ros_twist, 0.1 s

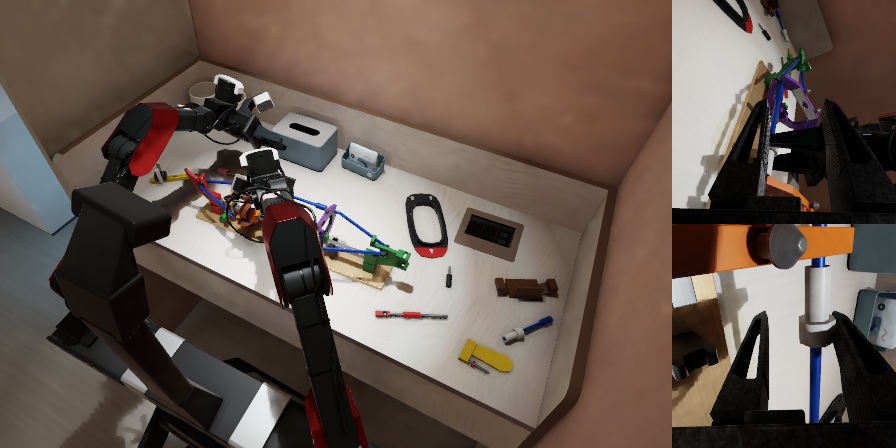R 406 82 88, 63 35 -69, 72 5 69, 36. L 488 139 165, 9 -99 -12, -45 -15 88, 30. Camera -192 -428 854, 57 35 -74, 52 -85 0

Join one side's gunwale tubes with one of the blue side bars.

right_twist: {linear: {x: 0.001, y: -0.024, z: 0.008}, angular: {x: 0.03, y: -0.02, z: 0.02}}
right_gripper: {position: 0.037}
left_twist: {linear: {x: 0.000, y: 0.000, z: 0.000}, angular: {x: 0.00, y: 0.00, z: 0.00}}
left_gripper: {position: 0.030}
